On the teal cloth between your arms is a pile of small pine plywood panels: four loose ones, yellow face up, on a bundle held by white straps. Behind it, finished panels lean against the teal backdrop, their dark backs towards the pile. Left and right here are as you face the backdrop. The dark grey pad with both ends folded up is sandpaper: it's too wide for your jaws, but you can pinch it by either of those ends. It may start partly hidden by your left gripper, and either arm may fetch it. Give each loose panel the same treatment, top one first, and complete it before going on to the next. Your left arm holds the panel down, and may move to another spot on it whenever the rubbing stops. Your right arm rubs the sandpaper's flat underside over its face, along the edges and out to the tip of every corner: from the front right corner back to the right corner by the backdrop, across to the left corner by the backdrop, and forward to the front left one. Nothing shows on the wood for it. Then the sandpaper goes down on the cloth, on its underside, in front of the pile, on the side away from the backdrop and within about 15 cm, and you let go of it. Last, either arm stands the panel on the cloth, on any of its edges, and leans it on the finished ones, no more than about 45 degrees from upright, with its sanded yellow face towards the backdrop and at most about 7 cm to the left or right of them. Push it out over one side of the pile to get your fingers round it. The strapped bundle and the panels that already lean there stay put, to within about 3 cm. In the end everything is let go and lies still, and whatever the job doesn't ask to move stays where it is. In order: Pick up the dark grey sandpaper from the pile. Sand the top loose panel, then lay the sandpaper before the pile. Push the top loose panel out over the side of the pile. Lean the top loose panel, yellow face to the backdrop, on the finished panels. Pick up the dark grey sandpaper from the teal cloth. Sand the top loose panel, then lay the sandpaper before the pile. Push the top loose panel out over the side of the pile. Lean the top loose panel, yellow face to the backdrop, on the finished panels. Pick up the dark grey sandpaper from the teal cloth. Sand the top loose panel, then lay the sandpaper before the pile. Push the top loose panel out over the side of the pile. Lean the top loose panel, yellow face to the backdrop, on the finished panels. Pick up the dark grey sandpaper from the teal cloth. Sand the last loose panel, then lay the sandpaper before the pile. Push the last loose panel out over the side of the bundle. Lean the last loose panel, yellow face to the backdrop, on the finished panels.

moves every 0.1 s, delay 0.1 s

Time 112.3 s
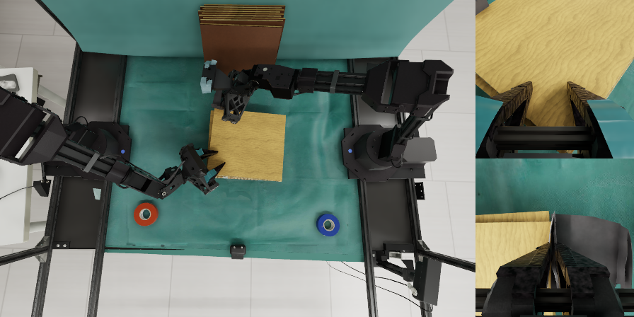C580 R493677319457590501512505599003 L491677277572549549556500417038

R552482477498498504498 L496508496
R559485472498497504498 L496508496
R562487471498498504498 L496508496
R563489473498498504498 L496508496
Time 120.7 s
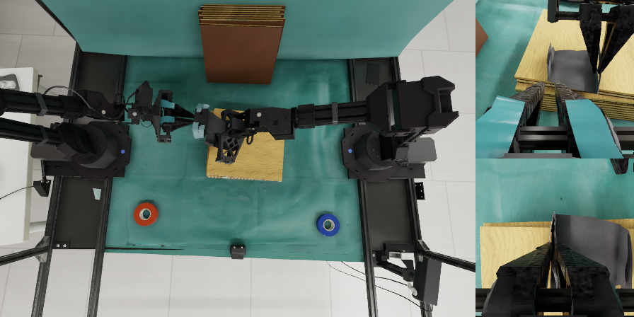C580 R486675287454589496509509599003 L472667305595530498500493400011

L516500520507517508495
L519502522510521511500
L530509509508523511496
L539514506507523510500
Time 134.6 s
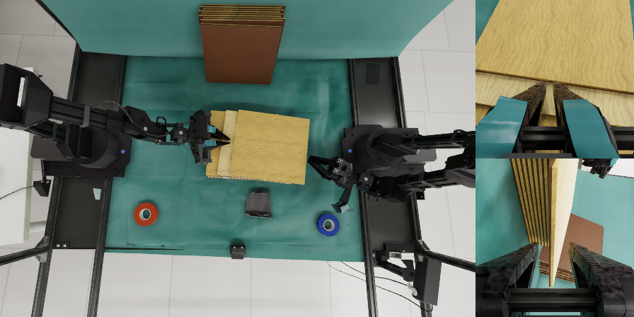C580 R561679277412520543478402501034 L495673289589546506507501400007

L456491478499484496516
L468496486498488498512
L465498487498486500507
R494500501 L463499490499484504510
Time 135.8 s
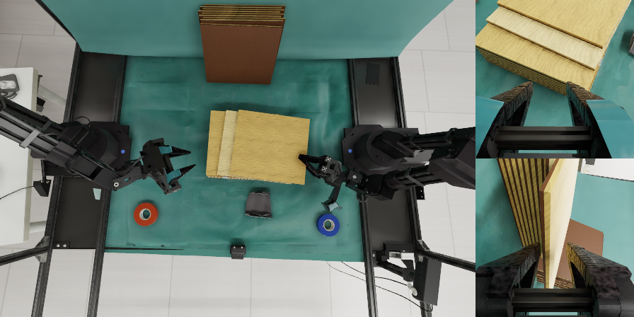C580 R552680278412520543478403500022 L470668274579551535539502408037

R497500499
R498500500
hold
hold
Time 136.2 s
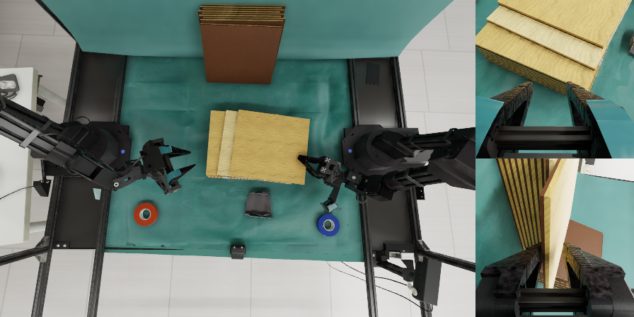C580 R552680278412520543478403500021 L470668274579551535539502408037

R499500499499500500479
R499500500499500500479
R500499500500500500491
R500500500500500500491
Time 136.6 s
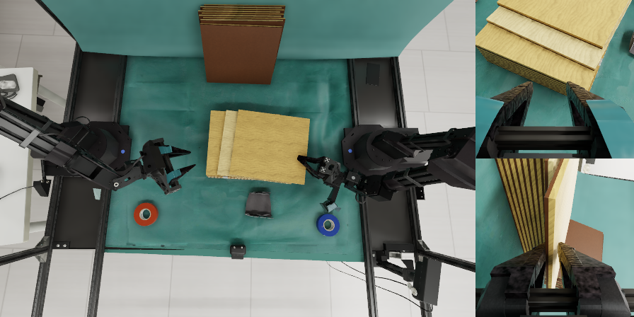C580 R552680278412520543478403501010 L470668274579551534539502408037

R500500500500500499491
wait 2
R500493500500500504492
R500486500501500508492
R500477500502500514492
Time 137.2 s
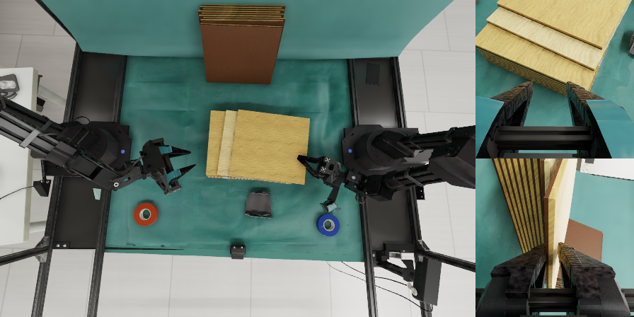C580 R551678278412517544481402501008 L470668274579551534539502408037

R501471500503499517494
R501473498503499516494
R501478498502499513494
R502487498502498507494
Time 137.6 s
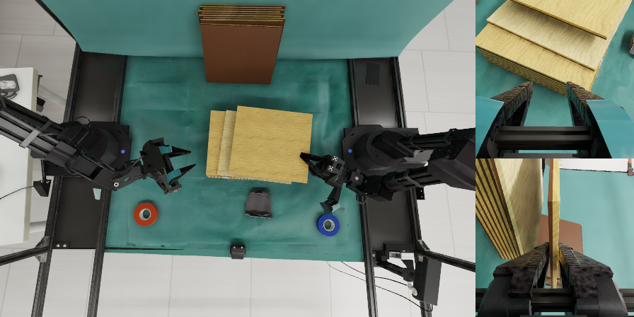C580 R551670278411501545498400499007 L470668274579551535539502408037

R501493498501498504494
R501496497
R502497498
R502498498
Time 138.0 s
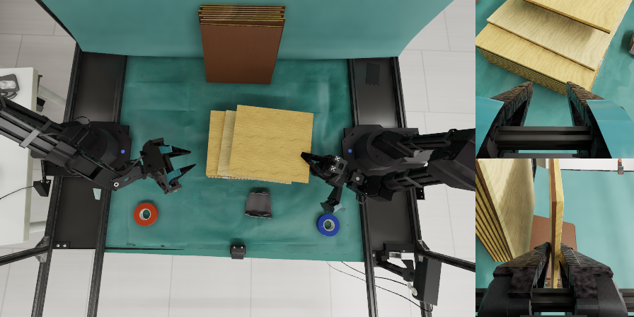C580 R551669278410499544500400498007 L470668274579551535539502408037

R502497498
R502498499
hold
hold
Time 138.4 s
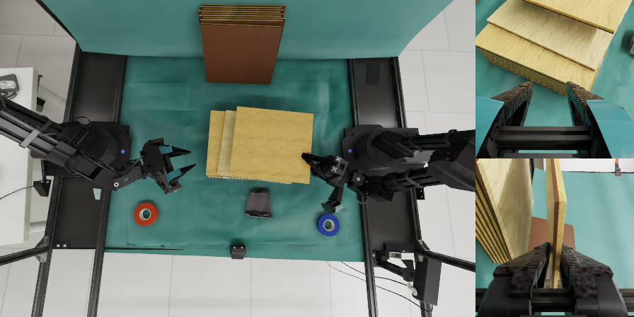C580 R551668277410498543501400498007 L470668274579551535539502408037

hold
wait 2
R495498506497500500494
R489495512494500500494
R479490526486501501494
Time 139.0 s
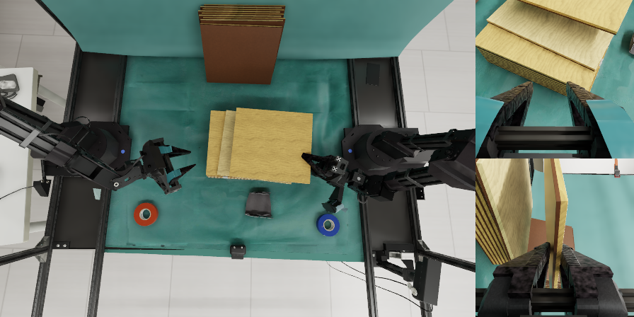C580 R550667278409499542501400500007 L470668274579551535539502408037

R472486537481501502494
R465483548476501503494
R461482554472500503494
R464488558470499503494
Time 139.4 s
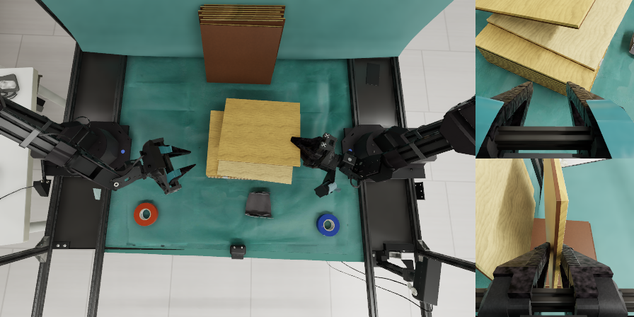C580 R540664294410511542503404529007 L470668274579551535539502408037

R465492559470498504494
R471499559472498505495
R475504560474498505495
R481503559474498504495
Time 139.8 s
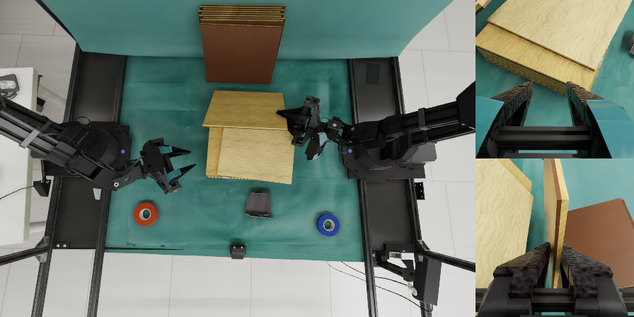C580 R531666314409522535508425566007 L470668274579551535539502408037

R485500559473498504495
R492490555472499504495
R497483552472499504495
R501483549472499503495
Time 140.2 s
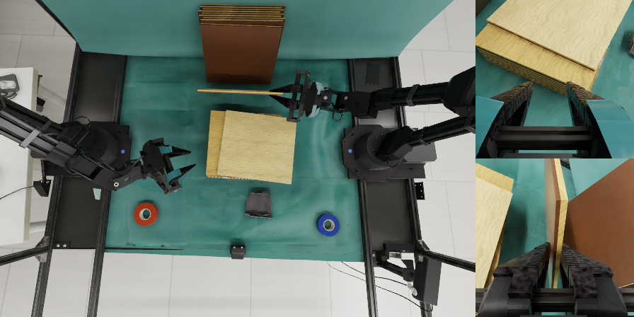C580 R528666331407529523510461592007 L470668274579551535539502408037

R502484549473499503495
R503487549474499503495
R503490549474500504495
R503493545477500504495
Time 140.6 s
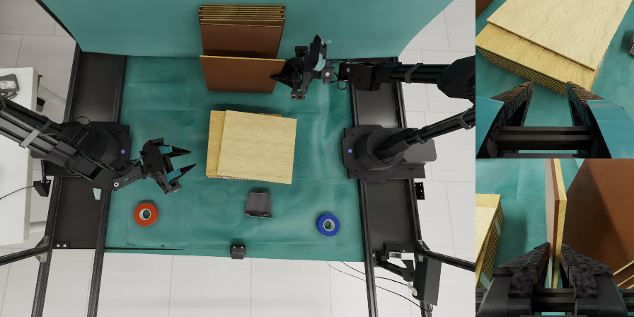C580 R529664345406533509511502599007 L470668274579551535539502408037

R503495542479500504495
R502500531488500503495
R501504522496501502494
R500503515
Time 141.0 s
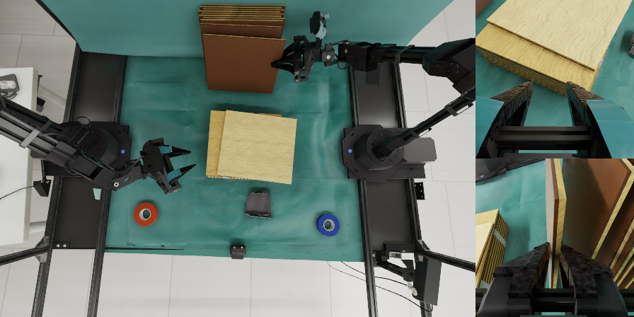C580 R529665353405530501509526596007 L470668274579551535539502408037

R501501512503502500494
R502500511504502499494
R502500511504502499494
R502500511504501499494
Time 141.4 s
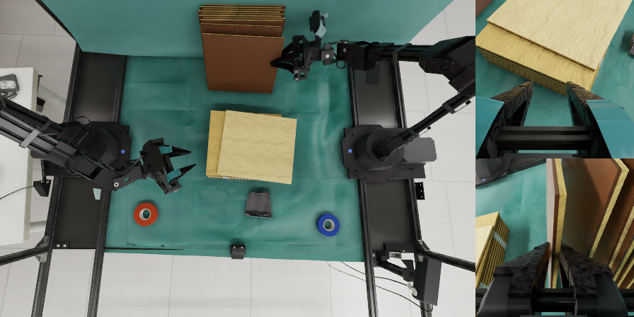C580 R529665353404530501509527596007 L470668274579551535539502408037

R502500511504501499494
R502500509504501499494
R502499507503501499494
R501499505
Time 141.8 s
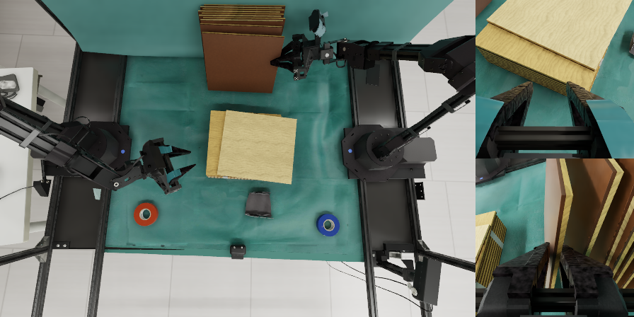C580 R529666355405530501509525596007 L470668274579551535539502408037

R501499504
R502500504
R502499503
R501499502
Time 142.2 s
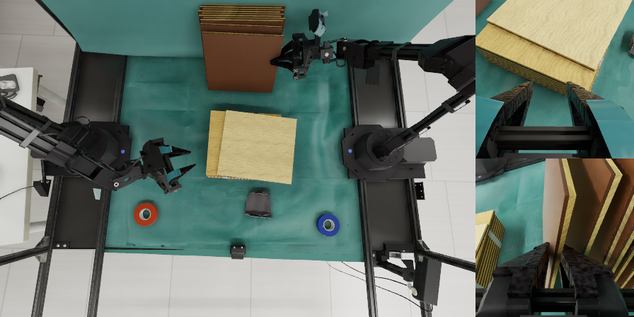C580 R529666355405531502509524597007 L470668274579551535539502408037

R501500502
R502499503
R501499502
hold
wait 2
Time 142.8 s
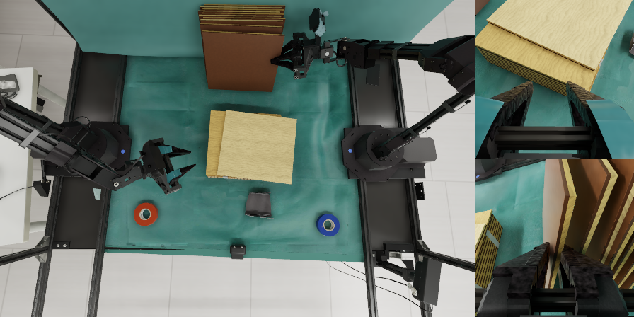C580 R530666356405531503510523597007 L470668274579551535539502408037

hold
R500496500501501500494
R500493500503500500494
R500494501506500500494
R499496500508499501494
R498499498505499501494
R499502497
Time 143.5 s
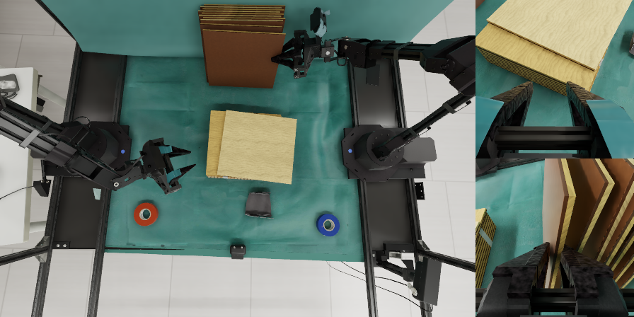C580 R530665357405531506511515598007 L470668274579551535539502408037

R498503495
R498504495
R498503494499500500514
R498503491499500500507
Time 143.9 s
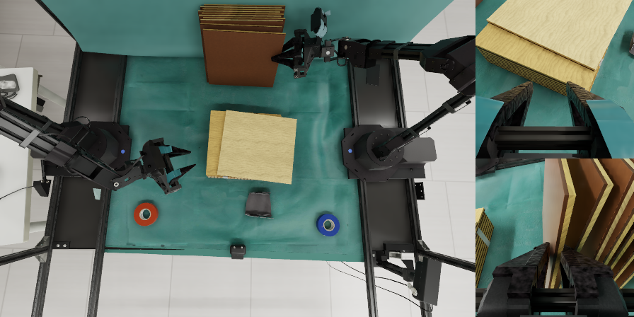C580 R530665358405531506511514598009 L470668274579551535539502408037

R498502491499499500505
R497500490
R496499490498498501500
R495499489498498501500
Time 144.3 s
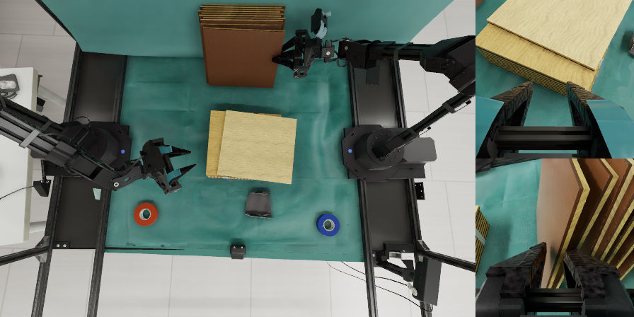C580 R531666358405531508513514598015 L470668274579551535539502408037

R495499489498498501500
R504499494494501501500
R512499499490504500500
R525500503493508499505
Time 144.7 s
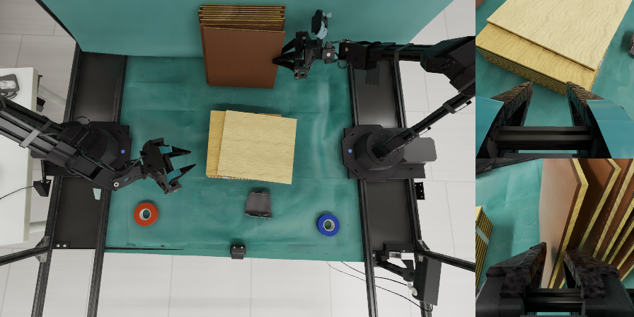C580 R532667357405532507514521597015 L470668274579551535539502408037

R536500507497511498505
R539499492501515495510
R538497476504518493508
R526495452509515490510
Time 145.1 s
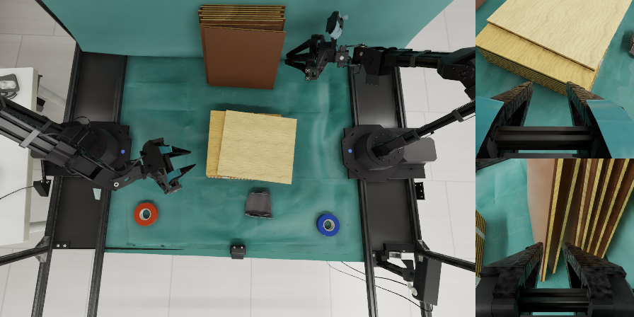C580 R546666355410537524532519593026 L470668274579551535539502408037

R514496436511511487507
R507496426511504487509
R507498424509500488506
R508502427504496488509
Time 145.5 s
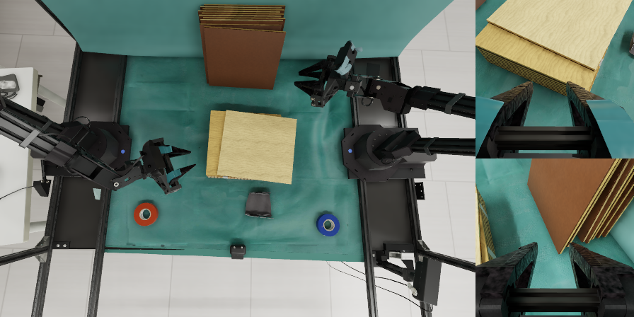C580 R550662332418543538541497591037 L470668274579551535539502408037

R508506427499493488507
R508513432496490483509
R508518437493488479506
R507525443490488472509
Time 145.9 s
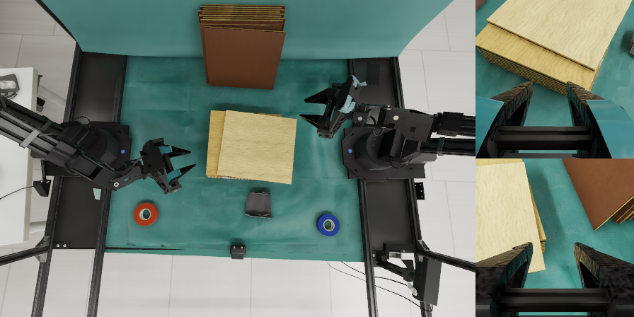C580 R553664307424558528529491595048 L470668274579551535539502408037

R505525447488490469506
R503525452487492466508
R503525455489492464505
R501519467491494472500
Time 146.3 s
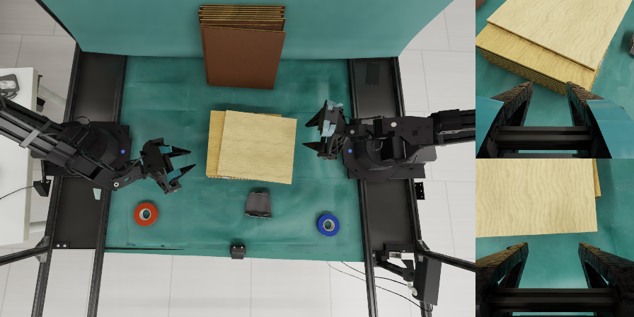C580 R556673291451586511516497599058 L470668274579551535539502408037

R500513476494495479500
R498515487497498489500
R497519494499499495500
R496520497
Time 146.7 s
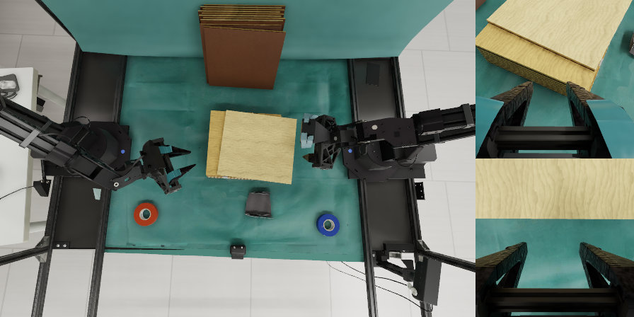C580 R556678285466594505512500599058 L470668274579551535539502408037

R499522498
R500516499
R500509499
R501506499
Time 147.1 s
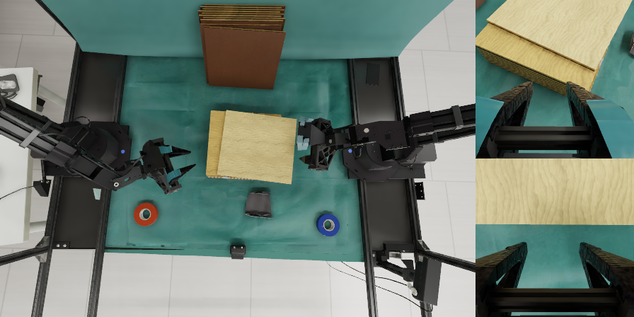C580 R556683285465594504513500599058 L470668274579551535539502408037

R501505499
R501504499
R501504499
R500503499
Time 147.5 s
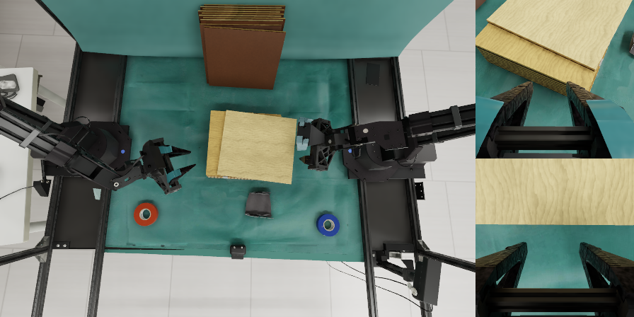C580 R556683285466594505512500599058 L470668274579551535539502408037

R500502499
hold
hold
hold
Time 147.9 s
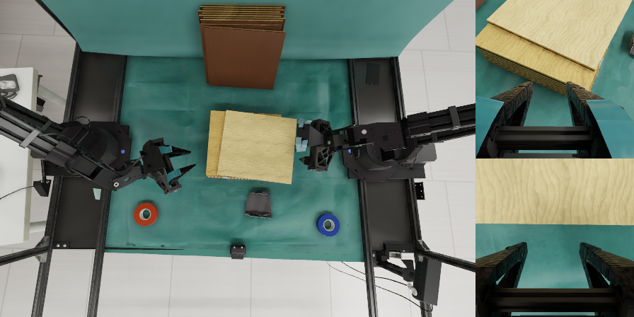C580 R556684285467594505512499599058 L470668274579551535539502408037

hold
R492499501
R485499502
R478497503
R476496504
R475496505
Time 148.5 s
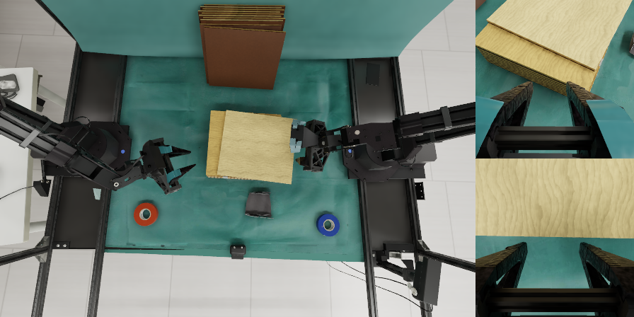C580 R551685285468595504511499599058 L470668274579551535539502408037

R475496506
R475495506
R476495506
R483495505
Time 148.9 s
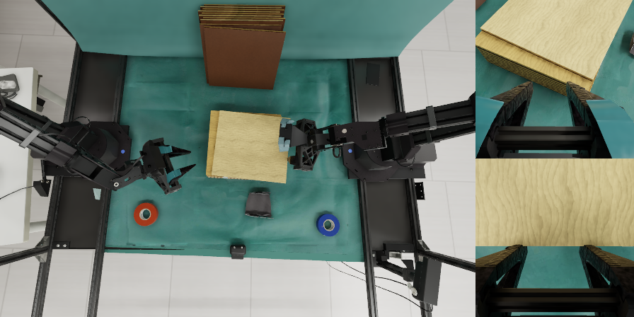C580 R544685285468595504511499599058 L470668274579551535539502408037

R490495504
R499491503
R505487502
R505468497500501502492
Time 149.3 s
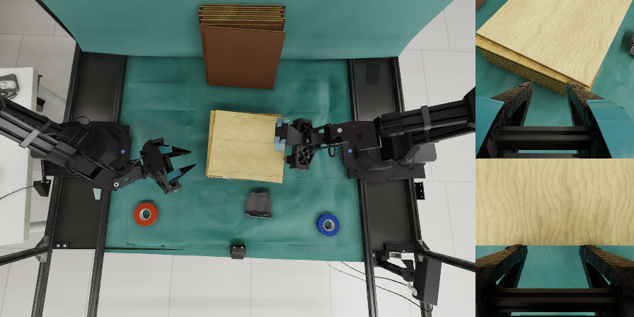C580 R544683286468595505511499599058 L470668274579551535539502408037

R504454491500500502492
R489460467500499504490
R476474447500498506494
R469486434500496507493
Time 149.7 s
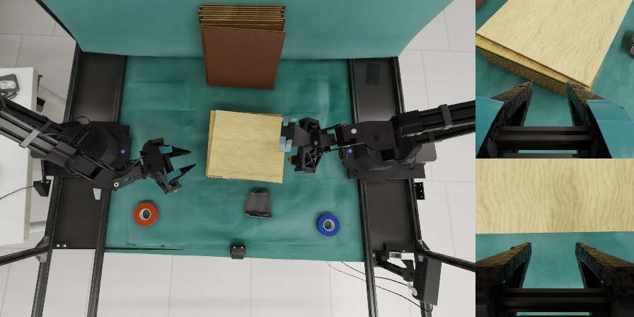C580 R542673277466594505513500599046 L470668274579551535539502408037

R467491432501495507495
R466495432501496507493
R466498432501496507495
R469510437501496506500
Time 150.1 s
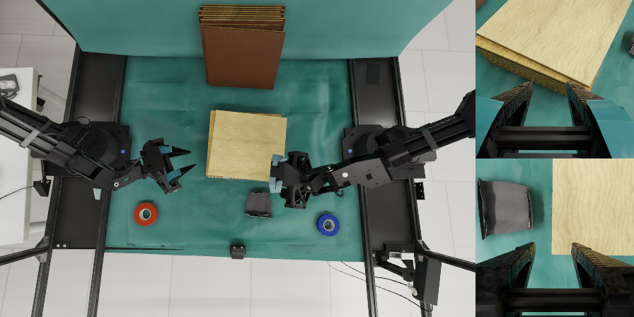C580 R531673252460592504509499600038 L470668274579551535539502408037

R473520442501497506500
R479524454500498505500
R483522464500498504500
R487513477500498504500
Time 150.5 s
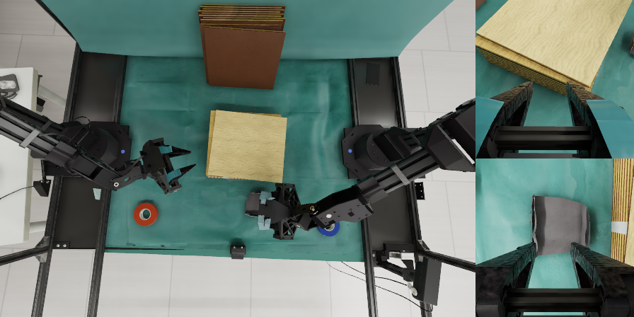C580 R525684235457590504507498600038 L470668274579551535539502408037

R489506485500499503500
R492498491499499503500
R494494496499500503500
R495491497
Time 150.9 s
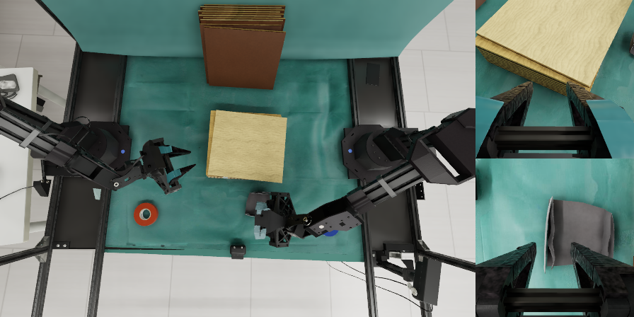C580 R523687232456590504506498600038 L470668274579551535539502408037

R497492498
R497492498
R497492498
R497492499
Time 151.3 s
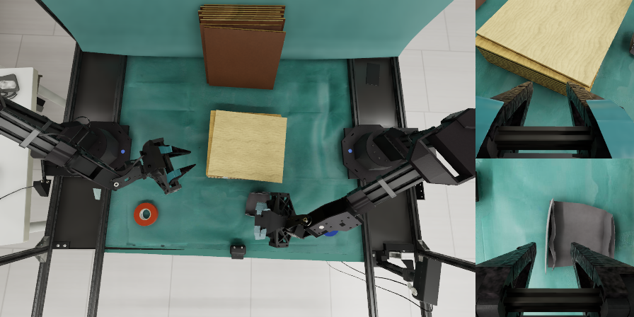C580 R523687231455589504506498600038 L470668274579551535539502408037

R498493499
R498494499
R499495499
R499497500
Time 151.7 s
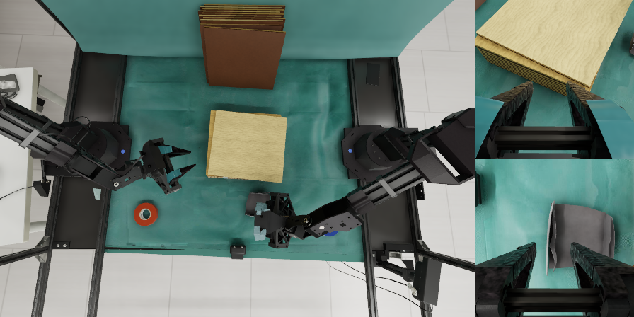C580 R522686231454589504506498600038 L470668274579551535539502408037

R500498500
hold
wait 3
R497508500500501500500
R495516500500502500500
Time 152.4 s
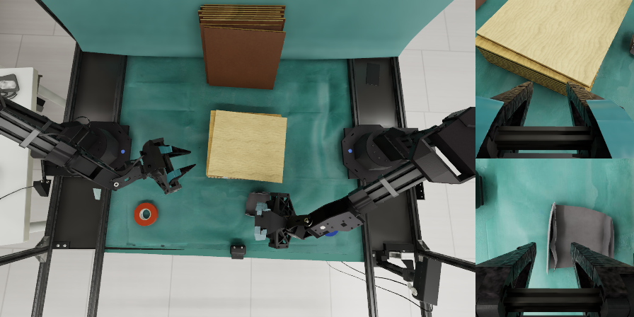C580 R522685231454588503506499600038 L470668274579551535539502408037

R493527502500504499500
R492535503501505498500
R494532503501503499500
R496527504
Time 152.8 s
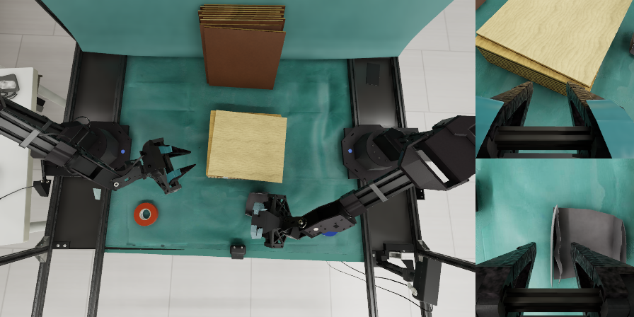C580 R520694230454588505510500599038 L470668274579551535539502408037

R498518505501501499478
R500513506502501498478
R501510506502501498488
R501509506
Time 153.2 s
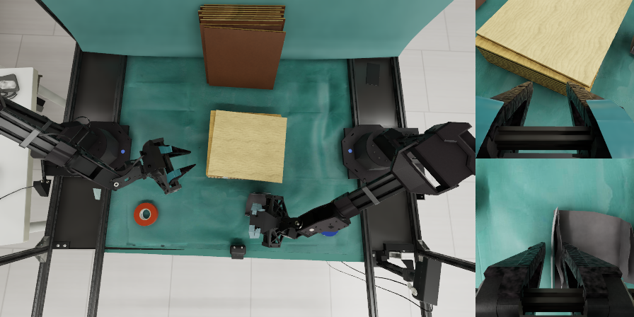C580 R519696230453588505510500600016 L470668274579551535539502408037

R501508506
R501507506
R501507506
R501507505501501498484
R501506505501501498484
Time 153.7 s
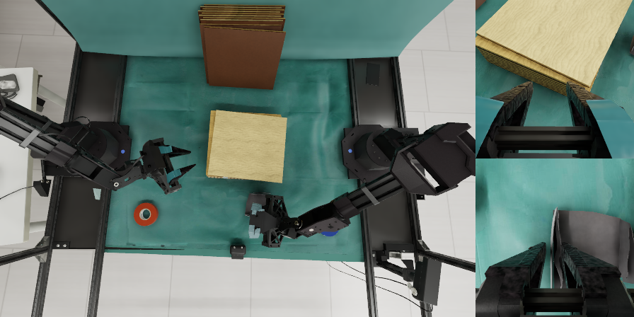C580 R519696231453588506511499599006 L470668274579551535539502408037

R501506502500500499495
R502507502
R502507502
R502506502
R502506502
R502506502
R504498502500501499498
R505490502500502499498
R508471501499504499498 L507503499500498500500
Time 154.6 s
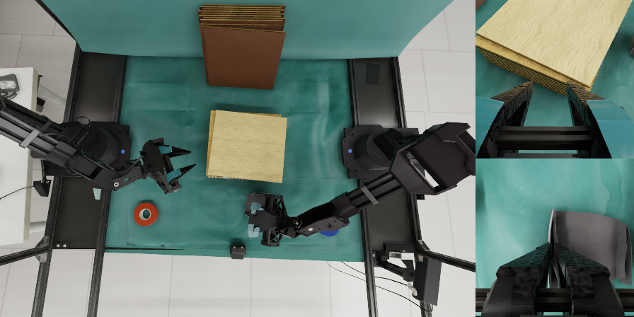C580 R519696231454589506512499599003 L470668274579551535539502408037

R509455500498505500498 L514506498500496500500
R509434496497506502498 L528510498500494500500
R511425494496507502498 L538513497500492499500
R514439516495508502498 L541514497499491499500
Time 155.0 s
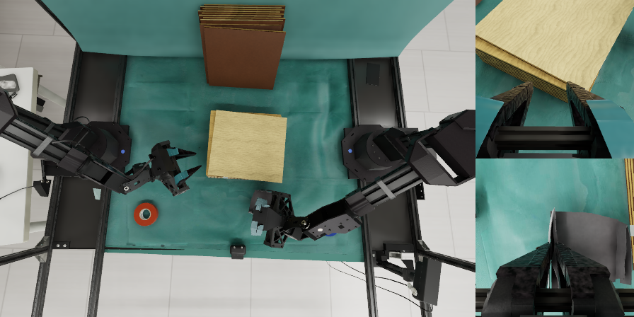C580 R522679232456589509521500598003 L477672274576551540545503411037

R516459539495510502498 L540514497500491499500
R516484561496511502498 L531509497500493499500
R515500573496512502498 L522505499499494499500
R513510565496510501498 L513507499499496499500
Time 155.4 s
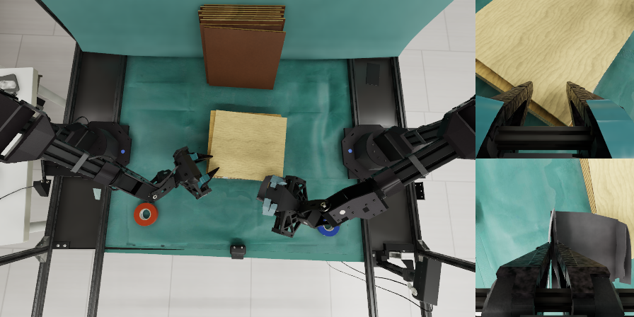C580 R527670249454588510534507594003 L488677273572551546552503415037

R512514555497508501498 L507511499
R509518533499504500498 L503511500
R506521515 L503510500
R503521503 L501509500
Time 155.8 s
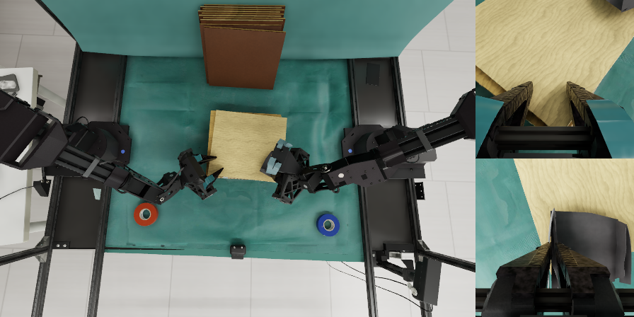C580 R530675263454588511540510591003 L490679273573549547554501416037

R503522502 L500508500
R503516501 L499508500
R503510501 L498509500
R503508502 L499508500
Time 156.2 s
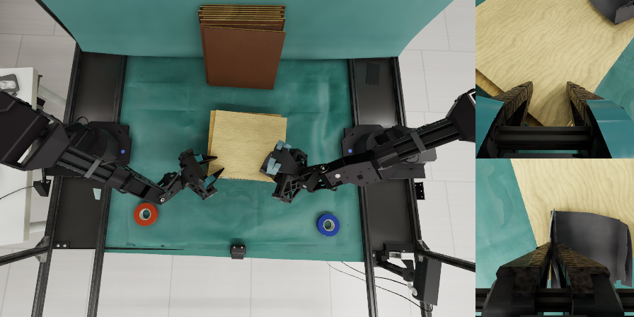C580 R529678263453588510540510591003 L490679273573549547554501416037

R503507501 L499508500
R504507502 L498508500
R504506502 L498508500
R503506502 L498508500
R503505501 L499508500
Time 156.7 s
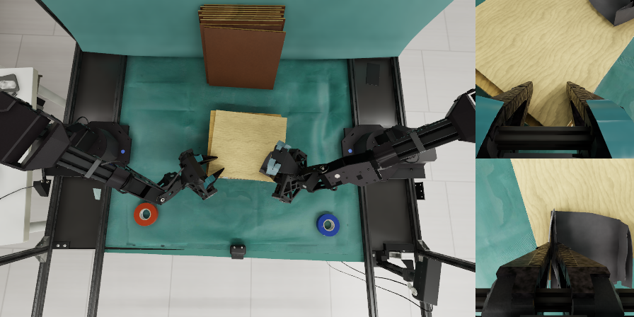C580 R529679263453588510539510591003 L490679273573549547554501416037

R503504502 L499508500
R502503502 L499508500
R502503502 L498508500
R502503502 L498508501
R502503501 L498508500
R502502501 L498508501
R502503501 L498508501
R502502501 L498508501
R502502501 L498508501
R502503501 L498508500
R502503501 L498508500
R502503492501501499498 L498508501
R502502485503501498498 L498508501
R503502479504500497498 L498508500
R503503473504498497498 L498508501
